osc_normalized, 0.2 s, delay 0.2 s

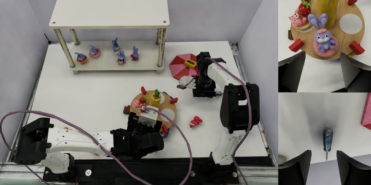R 379 -333 64, 15 -13 -98, 99 -1 16, 50. L 167 -19 142, 87 -24 -43, -30 -95 -7, 69. Camera -178 -6 942, 53 1 -85, 1 -100 -1

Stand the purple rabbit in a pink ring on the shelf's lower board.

[0.000, 0.000, 0.000, 0.000, 0.000, 0.000, -0.20, -0.003, -0.038, 0.000, -0.004, -0.001, 0.004, -0.69]
